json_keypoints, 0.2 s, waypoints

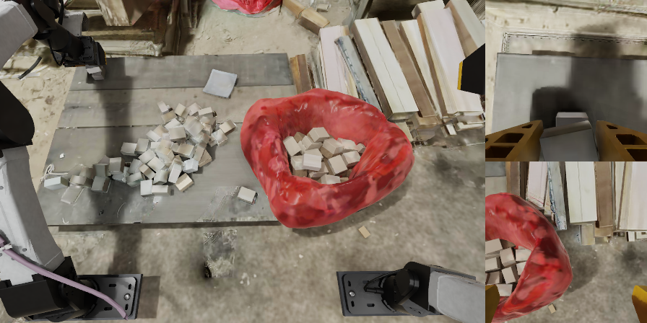R 276 -352 307, 49 1 -87, 1 -100 -1, 94. L 586 414 44, 44 5 -89, 10 -100 -1, 37. Camera 52 0 548, 40 -1 -91, -1 -100 1
{"right": {"points": [217.8, -353.4, 412.2, 275.9, -294.7, 308.1, 276.7, -408.7, 306.7]}, "left": {"points": [533.0, 407.9, 151.8, 589.1, 386.2, 44.1, 583.7, 442.5, 44.8]}}

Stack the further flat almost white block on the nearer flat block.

{"right": {"points": [217.8, -353.3, 412.4, 276.0, -294.7, 308.4, 276.8, -408.7, 307.0]}, "left": {"points": [533.8, 408.9, 147.3, 588.5, 394.0, 39.5, 584.7, 435.0, 39.8]}}
